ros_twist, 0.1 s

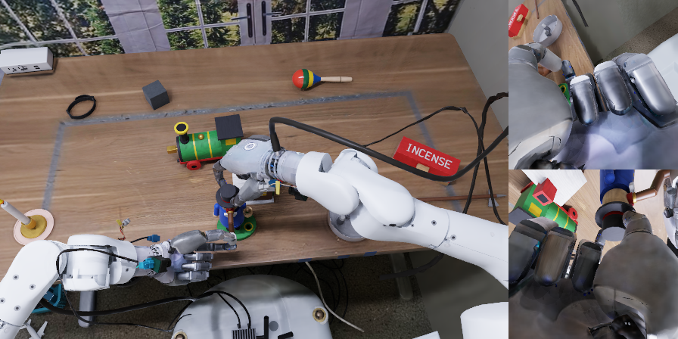R 397 0 184, -6 24 -97, -94 -33 -3, 28, tips -45 -150 226, -43 -190 227, -17 -148 123, 4 -150 118, 19 -160 112. L 314 12 126, -12 -99 3, -15 -1 -99, 26, tips -68 143 223, -69 180 224, -34 144 125, -13 145 122, 3 153 113. Camera 44 12 879, 50 -9 -86, -17 -98 0

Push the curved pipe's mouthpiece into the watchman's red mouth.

right_twist: {linear: {x: -0.017, y: 0.005, z: 0.005}, angular: {x: -0.02, y: 0.06, z: 0.01}}
right_gripper: {position: 0.057}
right_thumb: {thumb_x: -0.056, thumb_y: 0.110, thumb_z: 0.016}
right_index: {index_x: -0.037, index_y: -0.105, index_z: 0.013}
right_middle: {middle_x: 0.000, middle_y: 0.000, middle_z: 0.000}
right_ring: {ring_x: 0.000, ring_y: 0.000, ring_z: 0.000}
right_little: {little_x: 0.000, little_y: 0.000, little_z: 0.000}
left_twist: {linear: {x: 0.010, y: -0.001, z: 0.001}, angular: {x: 0.00, y: 0.00, z: 0.00}}
left_gripper: {position: 0.037}
left_thumb: {thumb_x: -0.022, thumb_y: -0.041, thumb_z: 0.011}
left_index: {index_x: -0.008, index_y: 0.017, index_z: 0.003}
left_middle: {middle_x: 0.000, middle_y: 0.000, middle_z: 0.000}
left_ring: {ring_x: 0.000, ring_y: 0.000, ring_z: 0.000}
left_little: {little_x: 0.000, little_y: 0.000, little_z: 0.000}
